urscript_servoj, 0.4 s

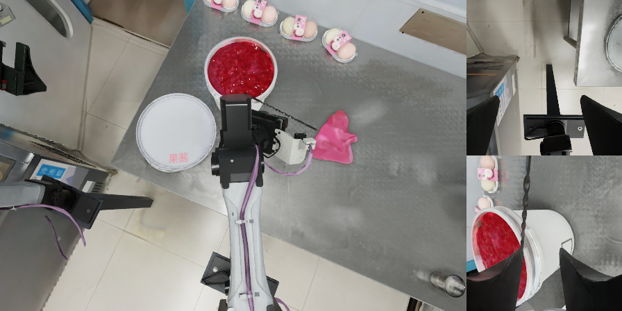R joints 27 97 91 -49 38 97, 426 -185 232, 68 -35 -64, -73 -26 -63, 38. L joints 11 85 109 -86 4 10, 275 357 307, 47 1 -88, 1 -100 -1, 87. Camera 208 -192 824, 17 7 -98, 40 -92 0
servoj([0.4632, 1.6851, 1.5802, -0.8484, 0.6692, 1.6843]) # right
rq_move(142) # right
servoj([0.1899, 1.4839, 1.9077, -1.5095, 0.0764, 0.1669]) # left
rq_move(0) # left

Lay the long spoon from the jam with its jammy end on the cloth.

servoj([0.5071, 1.7554, 1.6602, -0.8784, 0.7623, 1.8517]) # right
rq_move(144) # right
